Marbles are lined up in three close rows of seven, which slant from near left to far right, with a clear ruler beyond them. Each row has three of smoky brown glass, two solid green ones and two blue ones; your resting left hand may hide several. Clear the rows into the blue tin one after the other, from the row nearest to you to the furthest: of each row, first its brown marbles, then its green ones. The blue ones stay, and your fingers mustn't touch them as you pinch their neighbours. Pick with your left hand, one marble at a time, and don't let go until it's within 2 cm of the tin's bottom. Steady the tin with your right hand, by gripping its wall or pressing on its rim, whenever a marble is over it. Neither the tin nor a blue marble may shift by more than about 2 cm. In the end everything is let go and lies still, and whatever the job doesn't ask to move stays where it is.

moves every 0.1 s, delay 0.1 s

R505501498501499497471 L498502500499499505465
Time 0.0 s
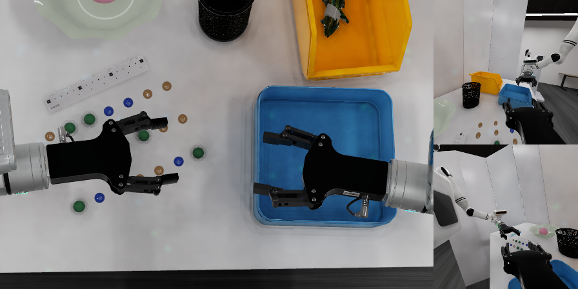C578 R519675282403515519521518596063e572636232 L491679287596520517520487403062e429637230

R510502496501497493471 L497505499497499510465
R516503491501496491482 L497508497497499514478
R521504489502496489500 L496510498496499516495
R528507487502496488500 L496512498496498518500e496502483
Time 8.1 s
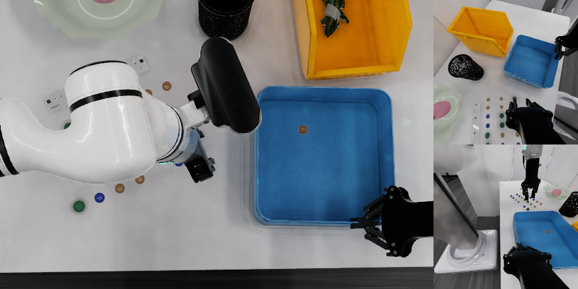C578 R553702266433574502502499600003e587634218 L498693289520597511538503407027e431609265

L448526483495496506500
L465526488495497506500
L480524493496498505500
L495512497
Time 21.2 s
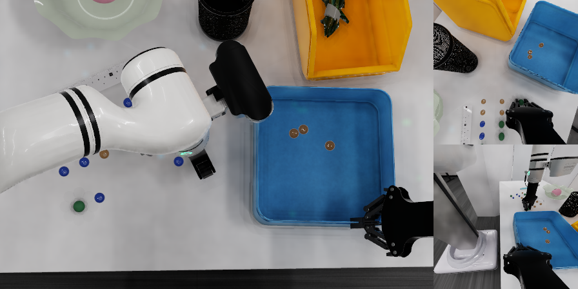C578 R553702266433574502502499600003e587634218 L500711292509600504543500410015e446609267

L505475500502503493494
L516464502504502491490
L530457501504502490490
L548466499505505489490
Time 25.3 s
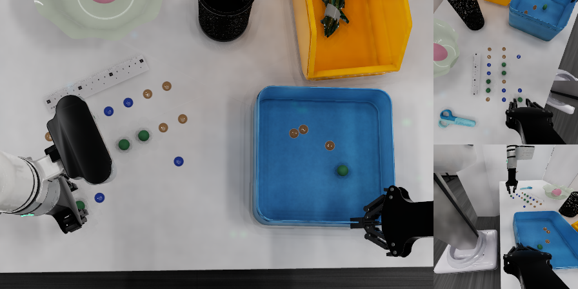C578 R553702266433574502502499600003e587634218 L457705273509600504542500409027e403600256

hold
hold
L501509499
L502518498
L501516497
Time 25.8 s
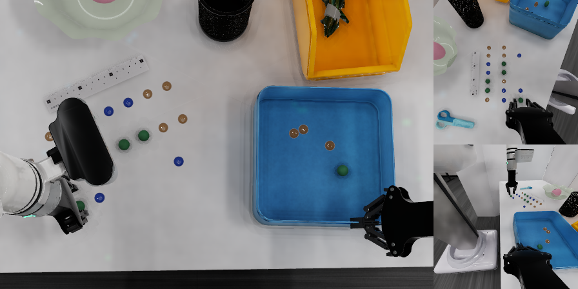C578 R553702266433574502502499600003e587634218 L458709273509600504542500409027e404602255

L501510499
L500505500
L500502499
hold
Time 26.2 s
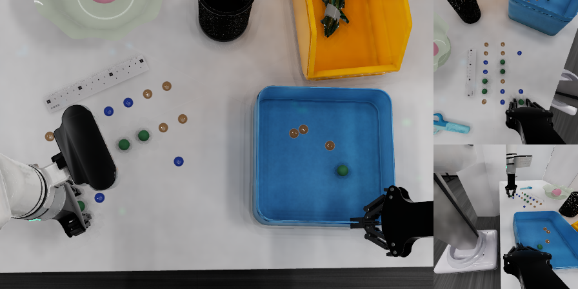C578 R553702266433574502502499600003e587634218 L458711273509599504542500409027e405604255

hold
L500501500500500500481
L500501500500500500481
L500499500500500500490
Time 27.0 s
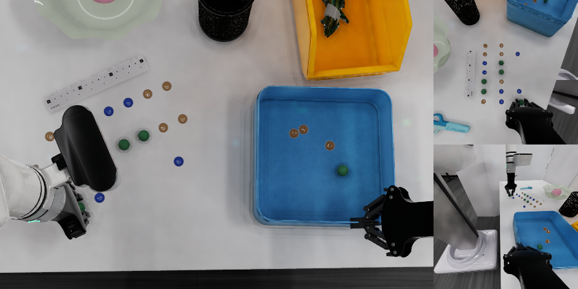C578 R553702266433574502502499600003e587634218 L459708272510599504541499409015e405603256

L537463509502502498490
L553467510502504497490e529501521
L559474510501505496490e537507521
L563482508501504496490
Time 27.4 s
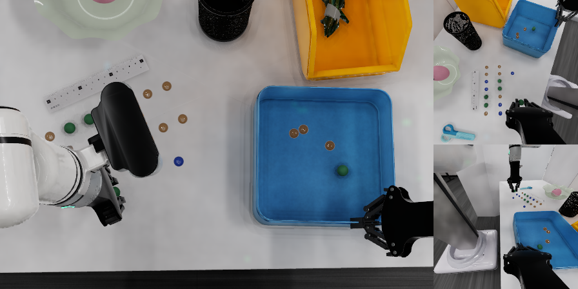C578 R553702266433574502502499600003e587634218 L479694276515599506537499407015e415600263

L564487509501504496490
L566492508501505496490
L566496508501505496490
L566503507501505495490e551513502
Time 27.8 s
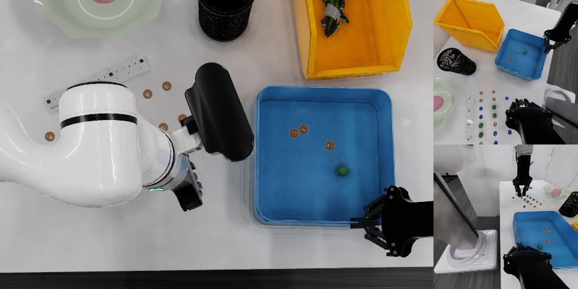C578 R553702266433574502502499600003e587634218 L501690280520598507533500406015e432602268

L566508507501505495490e552514496
L560520504501504496490
L558527503501504496490
L541533501501504496490
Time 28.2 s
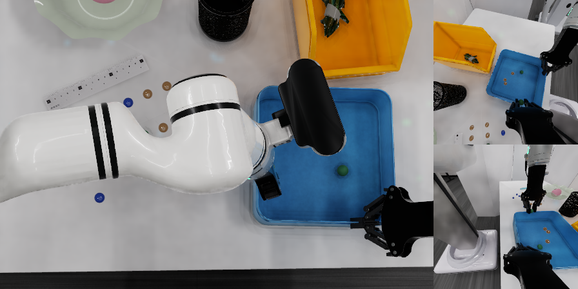C578 R553702266433574502502499600003e587634218 L526696285526596508528500404015e452607267

L530534498500503496490
L514528497500502498490
L508519495500502497490
L503510497e502500499
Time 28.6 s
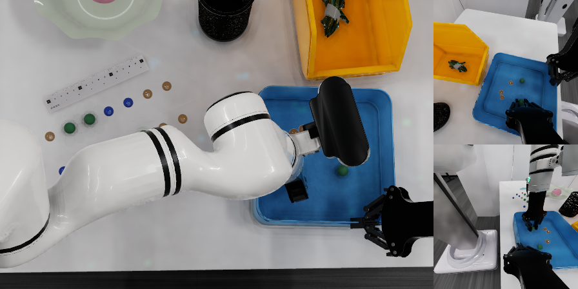C578 R553702266433574502502499600003e587634218 L536709285531595507523500403015e463612261

L499504500e501496502
L501498501
hold
hold
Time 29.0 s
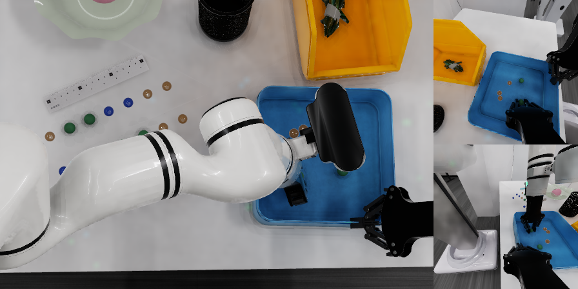C578 R553702266433574502502499600003e587634218 L536710284532595507523499403015e463612261

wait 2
L500499500500500500514
L501499500500500500513
L499487501500498502510
L498476501499497503500
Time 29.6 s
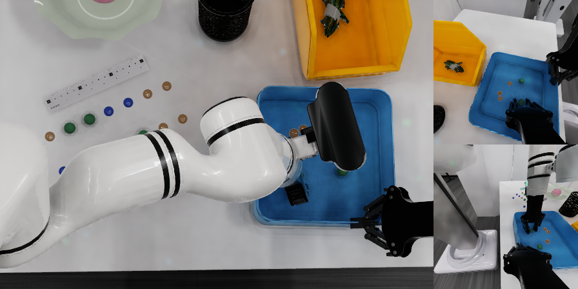C578 R553702266433574502502499600003e587634218 L536709284530595507525499403027e462610263

L486463509499497504500
L473455515498496505500e481466522
L457467525499495505500e473471520
L446482530499494506500
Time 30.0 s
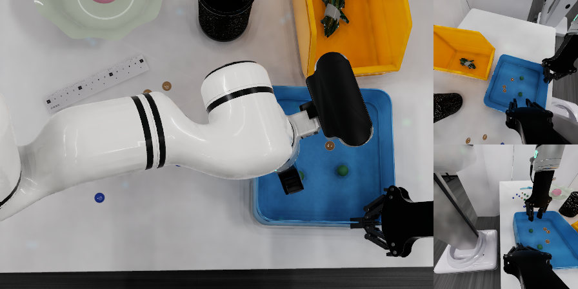C578 R553702266433574502502499600003e587634218 L527693289525597506529499404027e457602268

L440501529498493507500
L443510528498493506500
L447520524498493505500
L451526522498494505500
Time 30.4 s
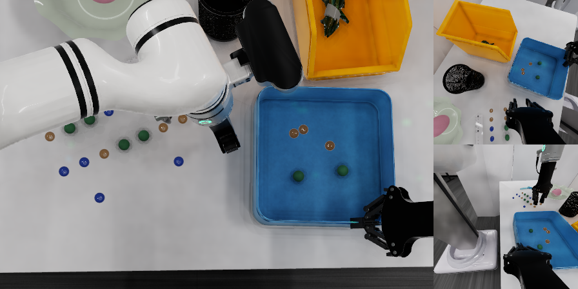C578 R553702266433574502502499600003e587634218 L503697301515599506537500407027e448600271

L468526513498495504500
L484523506498496503500
L497514500
L501504498
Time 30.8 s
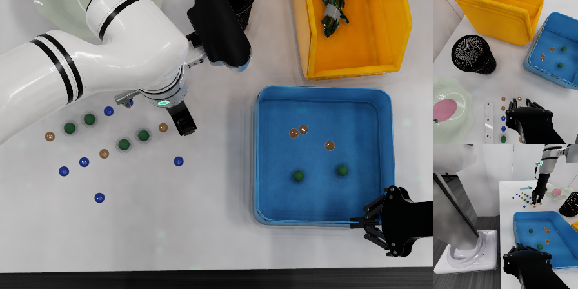C578 R553702266433574502502499600003e587634218 L493706306509600504542500409027e448603269

L503500499
hold
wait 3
L501508500
L501517500
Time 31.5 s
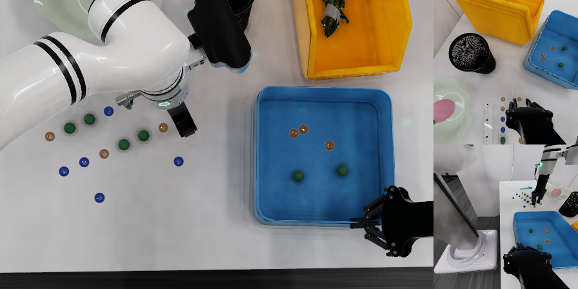C578 R553702266433574502502499600003e587634218 L494707306510599504542500409027e449604269

L502516498
L502511497
L501505498
hold
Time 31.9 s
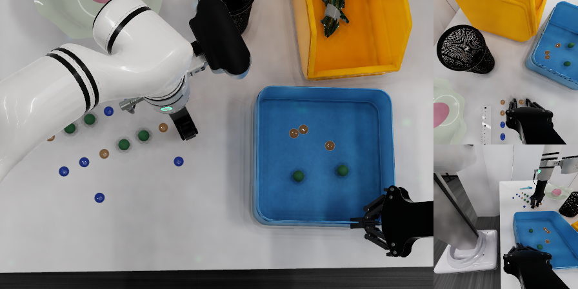C578 R553702266433574502502499600003e587634218 L494711305510599504542500409027e452606267

hold
hold
L500501500500499500481
L500501500500499500481
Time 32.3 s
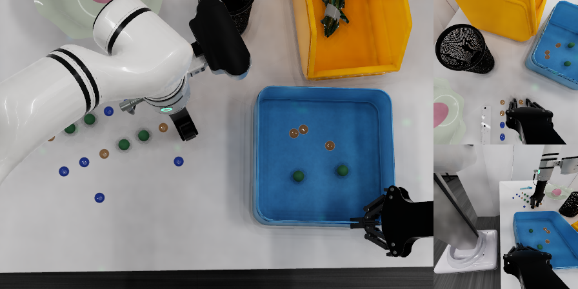C578 R553702266433574502502499600003e587634218 L494711305510599504542500409019e452606267

L500499500500500500489
L499498500500500501495
L501486500502501498500
L504475501504502494495
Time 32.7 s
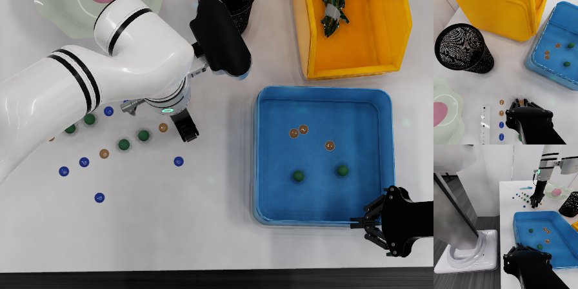C578 R553702266433574502502499600003e587634218 L496709304512599505542499409013e449605268

L513465504506502492490
L523458504507501492490
L543466501507503490490
L553476502508504489490
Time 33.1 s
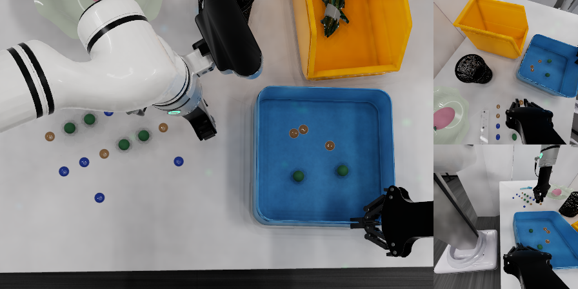C578 R553702266433574502502499600003e587634218 L504696304523597511540501408013e441602270

L561491498508504488490
L564502496508505488490
L559517495508505489490
L556526494508504489490
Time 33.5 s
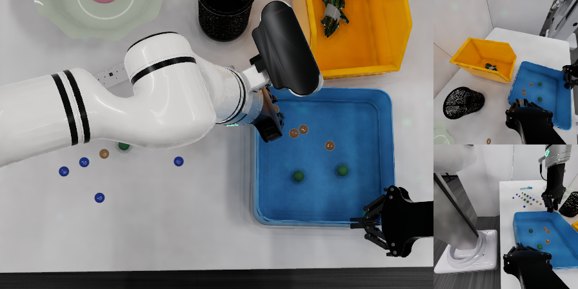C578 R553702266433574502502499600003e587634218 L529693304540589521535506407013e447605268

L541532493506503489490
L529534493505503490490
L513529496505502492490
L507520495504502492490
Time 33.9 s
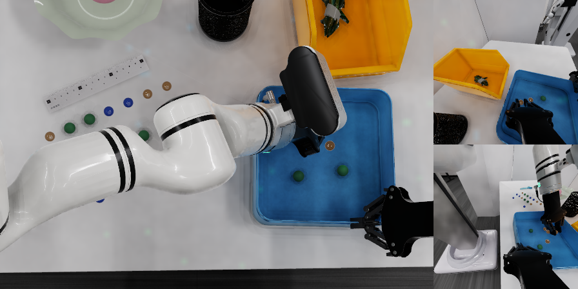C578 R553702266433574502502499600003e587634218 L544706303554580527532510406013e454616261

L502510498502501496490
L500504499
hold
hold
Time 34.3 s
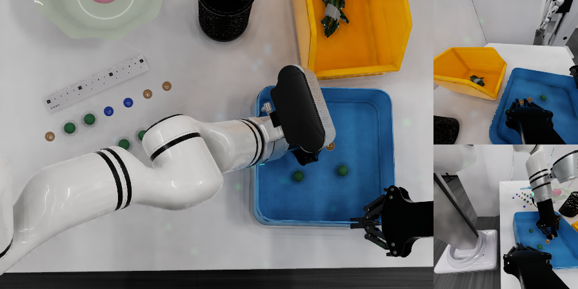C578 R553702266433574502502499600003e587634218 L545710302558576528531511406013e454620258

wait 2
L500499500500500500515
L500498500500500500515
L496485500498499503512
L492472501495498507500
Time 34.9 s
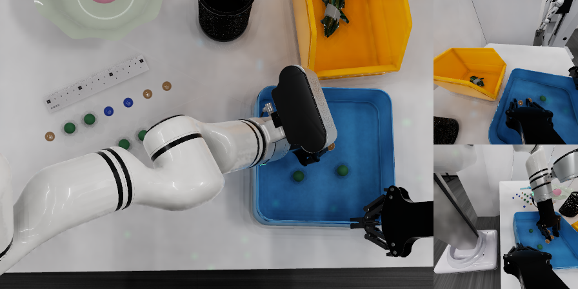C578 R553702266433574502502499600003e587634218 L545708300557578526533508406027e453617260

L472461505495498510500e481466527
L453458503494497512500e470460527
L434471507494497515500
L428483506493496515500
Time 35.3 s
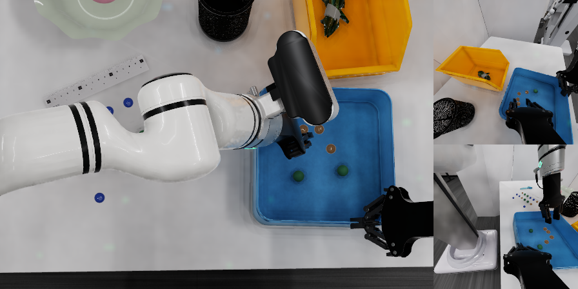C578 R553702266433574502502499600003e587634218 L532694300545587521534505406027e446607268

L425497504492495515500
L427504503492495514500
L431517500491495513500e481504496
L436527500492495512500e489512493
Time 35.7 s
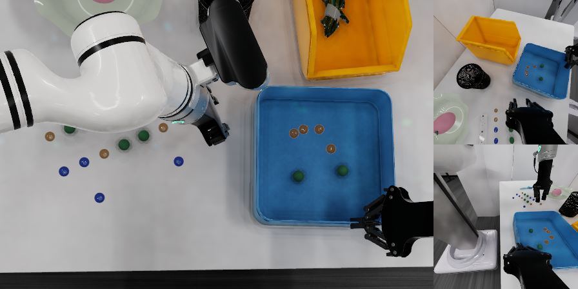C578 R553702266433574502502499600003e587634218 L499694302522597511538502408027e437600270

L458531497493496511500
L479530497494497509500
L497516496496499504500
L501505496
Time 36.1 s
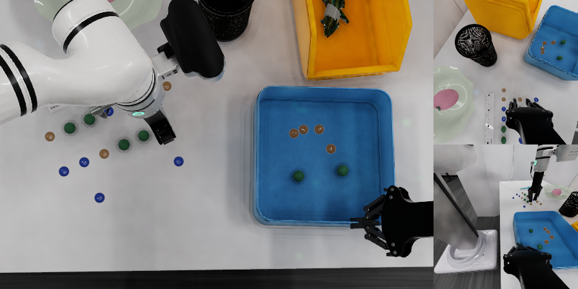C578 R553702266433574502502499600003e587634218 L487705302510599505543500410027e438603269

L501500499
hold
hold
L499508500
L499517500
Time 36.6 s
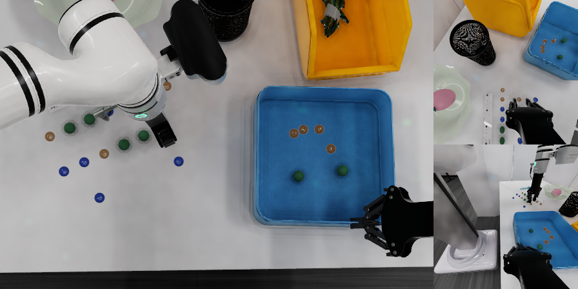C578 R553702266433574502502499600003e587634218 L487706302509599504542500409027e440605269

L500516499
L500511498
L500505500
L499502500
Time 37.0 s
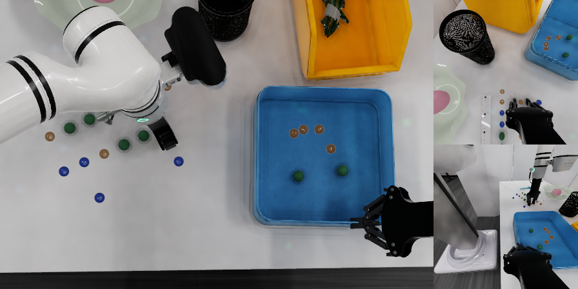C578 R553702266433574502502499600003e587634218 L487711302509599504543500410027e441607268

hold
hold
hold
L500501500500500500481
L500501500500500500481
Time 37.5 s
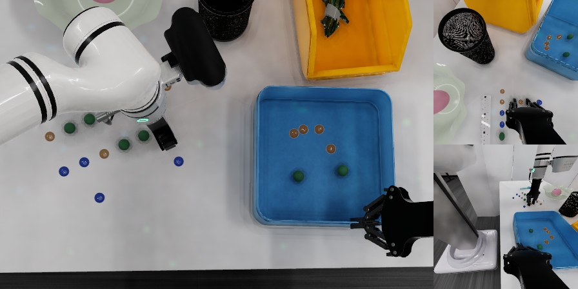C578 R553702266433574502502499600003e587634218 L487711302509599504543500410023e442607268

L500499500500500500489
L499498500500500500495
L503486500502501497500
L506474499504501494500
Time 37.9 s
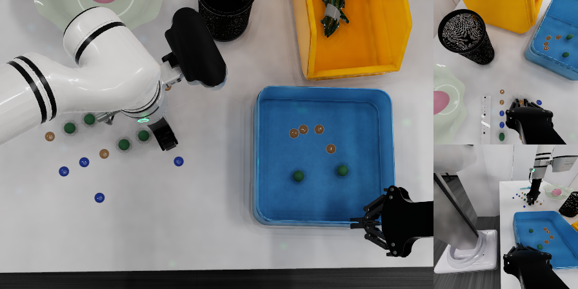C578 R553702266433574502502499600003e587634218 L489709301512599505542499409013e440606268

L521464500506502492490
L537460500507502491490
L555467497507504490490
L561476496508504489490
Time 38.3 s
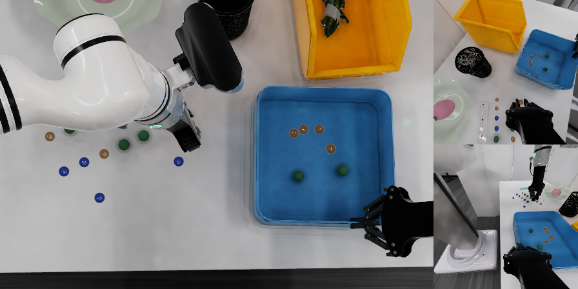C578 R553702266433574502502499600003e587634218 L502695300524596513540502408013e436603269

L567488492508504488490e520516495
L568497492508505488490e525524491
L566513489507505488490
L564523490507504488490
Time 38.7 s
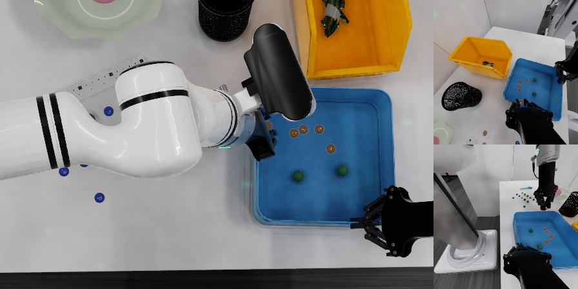C578 R553702266433574502502499600003e587634218 L530693298542588522535507406013e444610266

L546532490506503489490
L533536491506504489490
L515531495505503492490
L508521495503502492490
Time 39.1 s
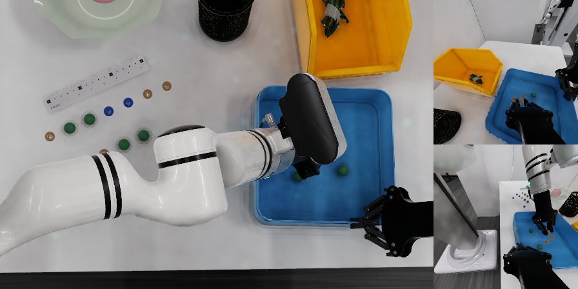C578 R553702266433574502502499600003e587634218 L543705295554580527532510406013e450619259

L503510498502501495490
L499504499
Le502497503
Le502496504
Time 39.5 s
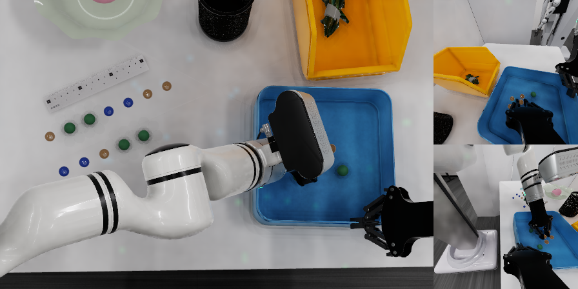C578 R553702266433574502502499600003e587634218 L544710294559576528531510406013e450623256

L501498501
hold
hold
hold
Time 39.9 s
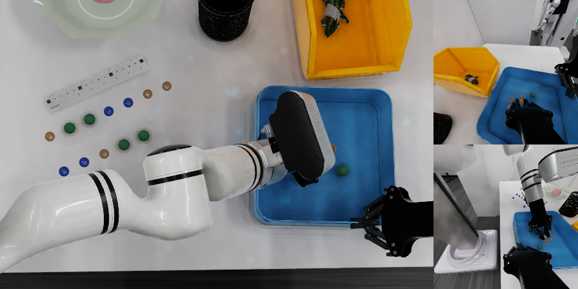C578 R553702266433574502502499600003e587634218 L545709294559576528531511406013e450622256

hold
hold
hold
hold
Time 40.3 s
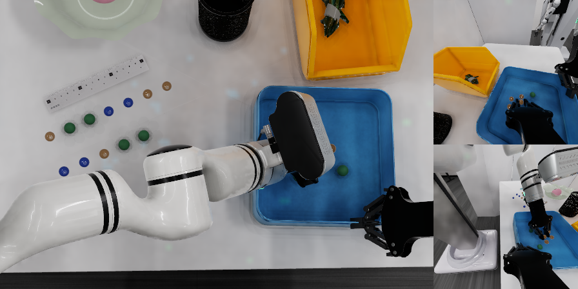C578 R553702266433574502502499600003e587634218 L544709294559576528531511406013e450622256

L500500500500500500515
L500499500500500500515
L498487500498499503512
L495475500496498505500
L479464501496498507500
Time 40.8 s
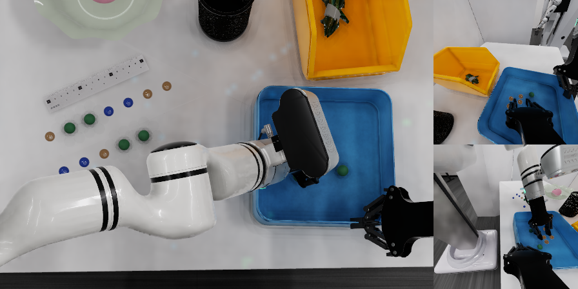C578 R553702266433574502502499600003e587634218 L544706294557578527532509406027e448620258

L460460501496498509500e471468524
L444469504496497510500e464469519
L436479504495496510500
L431491502493496511500
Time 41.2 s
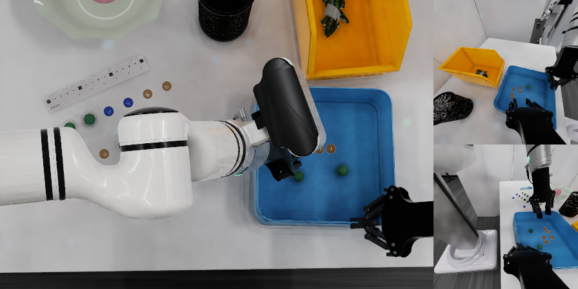C578 R553702266433574502502499600003e587634218 L528692293546586522533507406027e438609266

L431497500493496511500
L431503500493495511500e467491494
L432506499493496511500e469495491
L433512496493496510500
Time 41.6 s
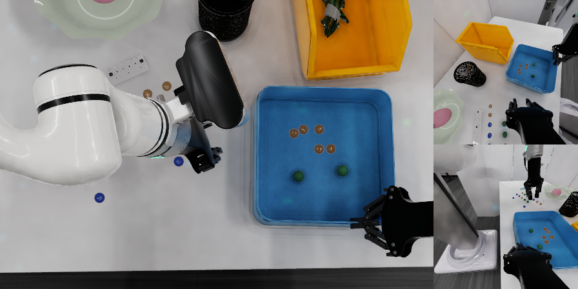C578 R553702266433574502502499600003e587634218 L500691293531594516536504407027e424602267

L435515496494496510500
L439520496494496509500
L443524497494497509500
L460525497495497508500
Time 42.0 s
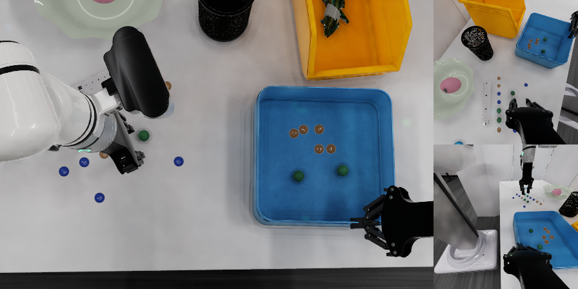C578 R553702266433574502502499600003e587634218 L472700292515599508540501408027e415601263

L477523497495497506500e505514496
L493513497497499502500e505512497
L500504497
L502500499
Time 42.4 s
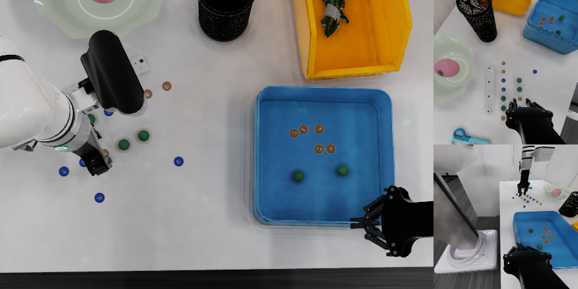C578 R553702266433574502502499600003e587634218 L465705292509599504543500409027e416604262

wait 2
L502509499
L502518499
L500517498
L500511498
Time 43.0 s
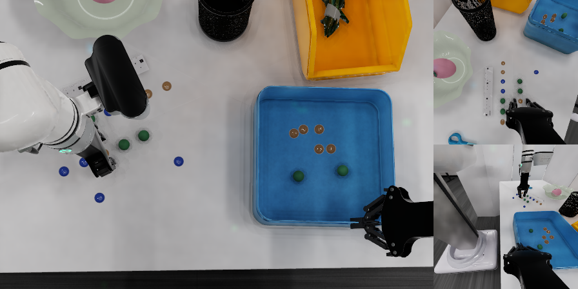C578 R553702266433574502502499600003e587634218 L466710292510599504543500409027e417606262

L500505499
L499502499
hold
hold
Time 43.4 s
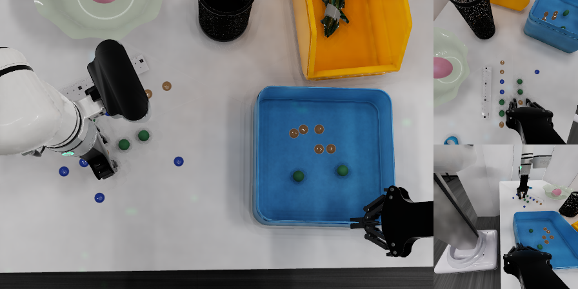C578 R553702266433574502502499600003e587634218 L466711292510599504542500409027e417607261

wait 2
L499501499500500501481
L500501499500500500481
L501499500500500500489
L500498500500500500495
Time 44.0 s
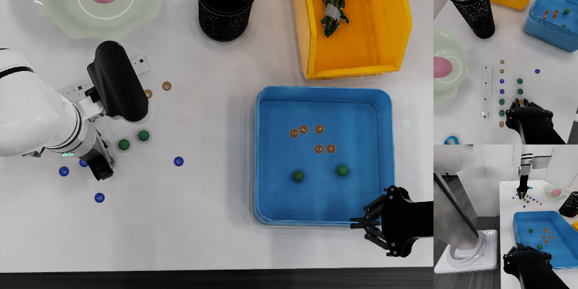C578 R553702266433574502502499600003e587634218 L466712292509599504542500409013e417607261

L506486500501500498500
L512474501501500497500
L531466503502501495490
L548463504503501494490
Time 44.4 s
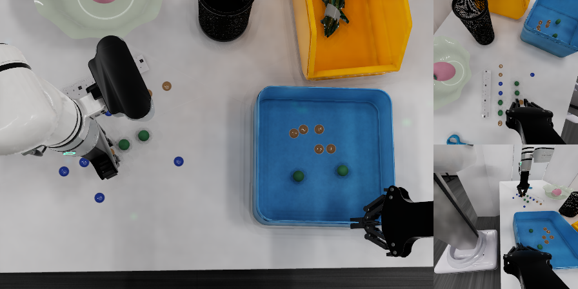C578 R553702266433574502502499600003e587634218 L470705291513599505542499409013e417605262

L560467504504502493490
L564473503504503494490
L568480502503503493490e538509509
L570485502503502492490e541513505
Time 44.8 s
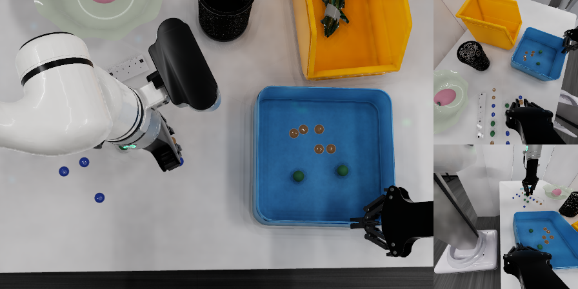C578 R553702266433574502502499600003e587634218 L498691293524597510540500408013e429603267

L570496500503502493490
L572501500504503492490
L569515499504502492490
L564527499503502493490
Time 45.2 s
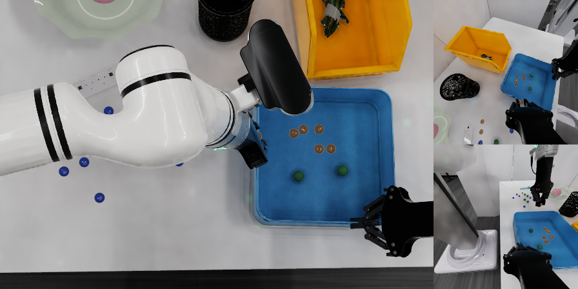C578 R553702266433574502502499600003e587634218 L526692295535593515539500408013e446609266

L545537496502503494490
L530541495502502493490
L513534497502500495490
L507523496501500495490
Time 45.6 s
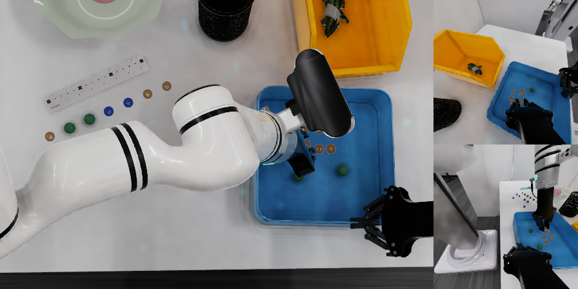C578 R553702266433574502502499600003e587634218 L539707294543589517537500407013e456615261

L503511498501501497490
L500504498e500498502
Le501496503
L501499501
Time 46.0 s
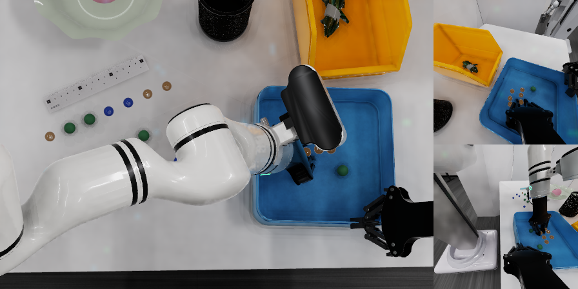C578 R553702266433574502502499600003e587634218 L540710293545588517536500407013e457618259

hold
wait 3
L500499500500500500515
L500498500500500500515
L498487500499499502512
